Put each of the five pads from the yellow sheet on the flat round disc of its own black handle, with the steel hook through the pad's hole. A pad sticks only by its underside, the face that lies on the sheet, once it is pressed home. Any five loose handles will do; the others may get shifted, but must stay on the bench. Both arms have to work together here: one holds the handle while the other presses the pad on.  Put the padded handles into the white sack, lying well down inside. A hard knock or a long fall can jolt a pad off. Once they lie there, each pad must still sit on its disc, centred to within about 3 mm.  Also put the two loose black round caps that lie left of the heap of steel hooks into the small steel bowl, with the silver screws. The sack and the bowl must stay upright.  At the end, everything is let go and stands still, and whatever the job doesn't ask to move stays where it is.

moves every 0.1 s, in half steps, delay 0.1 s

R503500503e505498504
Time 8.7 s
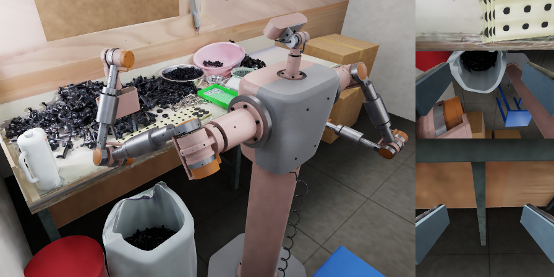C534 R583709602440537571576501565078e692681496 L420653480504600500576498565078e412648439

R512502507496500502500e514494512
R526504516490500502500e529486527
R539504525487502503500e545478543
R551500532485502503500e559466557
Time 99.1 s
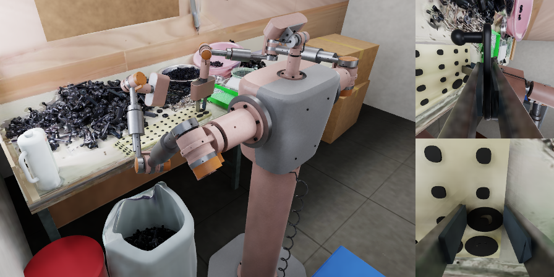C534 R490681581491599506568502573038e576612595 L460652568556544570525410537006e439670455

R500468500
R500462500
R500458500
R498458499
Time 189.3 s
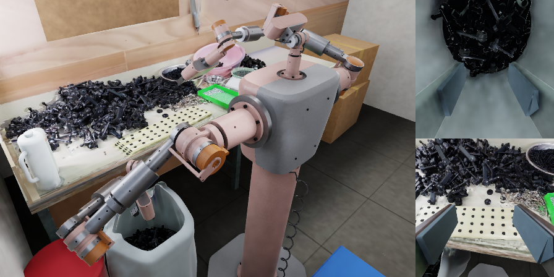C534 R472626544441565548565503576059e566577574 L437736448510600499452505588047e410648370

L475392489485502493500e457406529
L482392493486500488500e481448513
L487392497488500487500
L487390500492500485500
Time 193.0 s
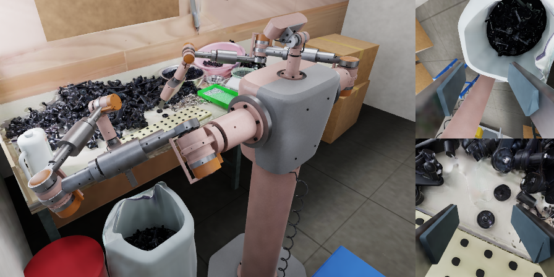C534 R442672570453586519536500593055e558609573 L430683444533592478458535584047e399623379

R502548501500510503494
R501546498500508503494
R501546498500510503494
R501532498
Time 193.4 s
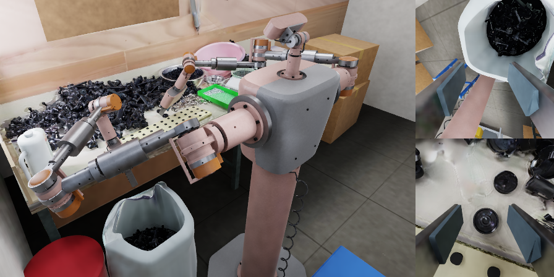C534 R443683571453585523544500590045e558615573 L430683444533592478458535584047e399623379

R500518497
R500508500
hold
R500500500500500500495
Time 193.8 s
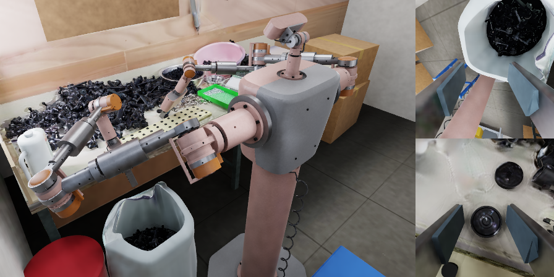C534 R442684571452585523544500590044e558618573 L430683444533592478458535584047e399623379

R500500500500500500495
R500502497500500500494
R500502497500500500494
R500500500500500500494
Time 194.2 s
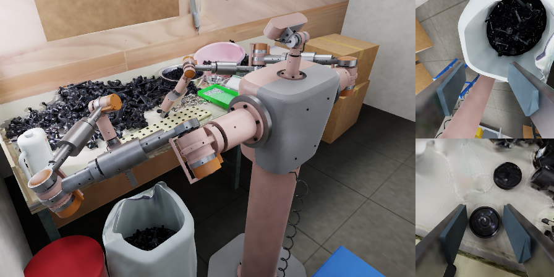C534 R442684571452585524544500590035e558618573 L430683444533592478458535584047e399623379

R500500500500500500494
R500502500500500500494
R500502500500500500494
R500500500500500500495
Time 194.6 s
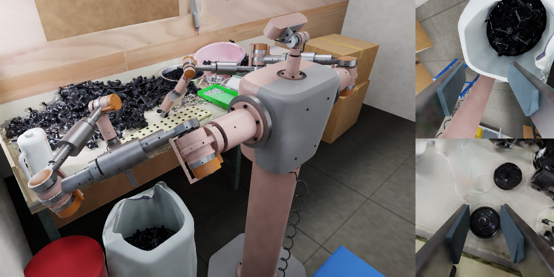C534 R442684571452585524544500590031e558618573 L430683444533592478458535584047e399623379

R501500498500500500495
R501500498500500500507
hold
R500486500
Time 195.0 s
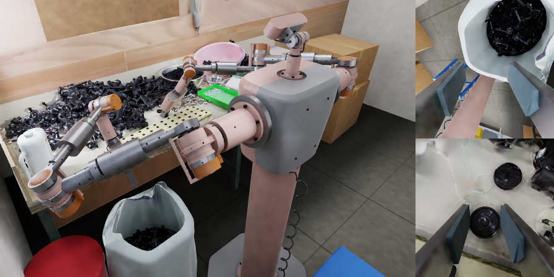C534 R442684571452585524544500590031e558618573 L430683444533592478458535584047e399623379

R500470500
R500438500
R499412502
R497402500
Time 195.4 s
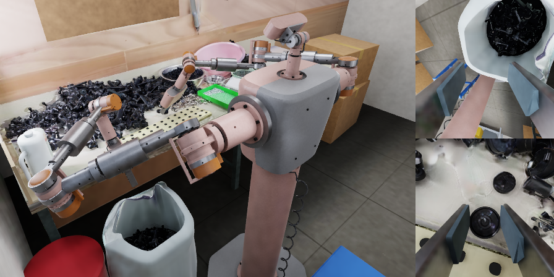C534 R442671570453585523544500590031e558612573 L430683444533592478458535584047e399623379

R497402500
R499442502
R499480502
hold
